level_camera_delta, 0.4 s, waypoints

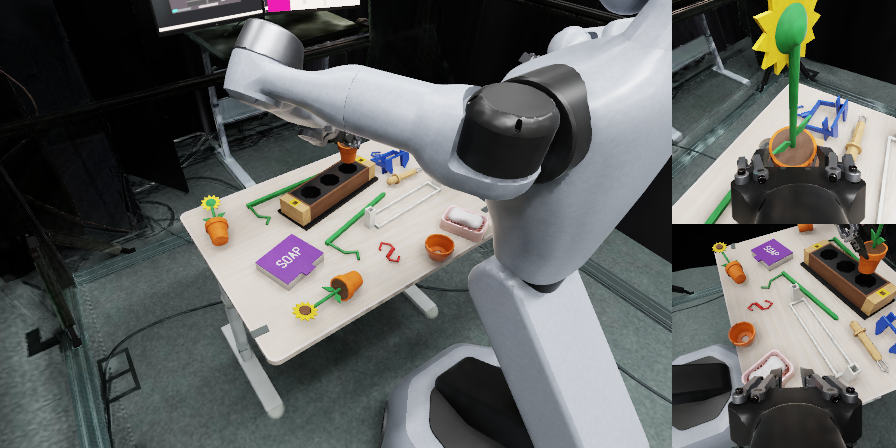R 397 613 968, -56 80 -20, -26 6 96, 25. L 27 667 1081, 28 68 68, 92 0 -38, 63. Camera 825, -1 67 74, 100 1 0

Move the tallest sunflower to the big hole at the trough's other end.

R397503461496452505499 L512436434517543492459
